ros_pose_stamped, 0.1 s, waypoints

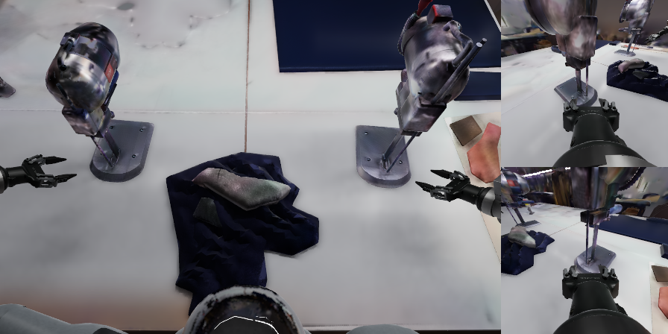R 515 -561 150, 67 48 -57, 58 -82 0, 68. L 545 537 148, 52 -63 -57, -77 -63 0, 69. Camera 5 0 1101, 49 -2 -87, -1 -100 2
right_pose: {position: {x: 0.5145, y: -0.5613, z: 0.1499}, orientation: {x: -0.844, y: -0.268, z: -0.443, w: 0.141}}
right_gripper: {position: 0.0683}
left_pose: {position: {x: 0.5451, y: 0.5367, z: 0.1481}, orientation: {x: 0.801, y: -0.381, z: 0.417, w: 0.197}}
left_gripper: {position: 0.0691}

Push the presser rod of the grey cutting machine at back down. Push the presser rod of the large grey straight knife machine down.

finished: true
